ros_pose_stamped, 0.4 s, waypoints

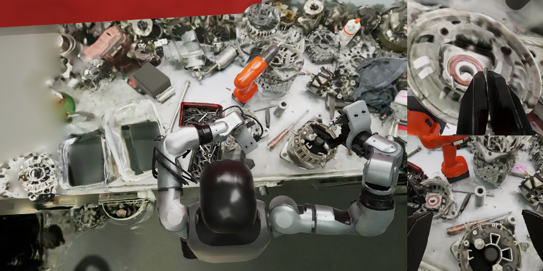R 246 -274 285, 72 33 -61, 40 -92 -3, 82. L 294 -68 44, 12 -19 -98, -50 84 -22, 3. Camera 1 59 958, 30 -1 -95, -3 -100 0
right_pose: {position: {x: 0.2457, y: -0.2739, z: 0.2852}, orientation: {x: -0.880, y: -0.175, z: -0.429, w: 0.104}}
right_gripper: {position: 0.0817}
left_pose: {position: {x: 0.2944, y: -0.0681, z: 0.0443}, orientation: {x: -0.265, y: 0.958, z: -0.107, w: 0.031}}
left_gripper: {position: 0.0030}

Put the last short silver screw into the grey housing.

right_pose: {position: {x: 0.2456, y: -0.2737, z: 0.2852}, orientation: {x: -0.880, y: -0.175, z: -0.429, w: 0.104}}
right_gripper: {position: 0.0818}
left_pose: {position: {x: 0.2966, y: -0.0685, z: 0.0405}, orientation: {x: -0.265, y: 0.958, z: -0.108, w: 0.034}}
left_gripper: {position: 0.0000}
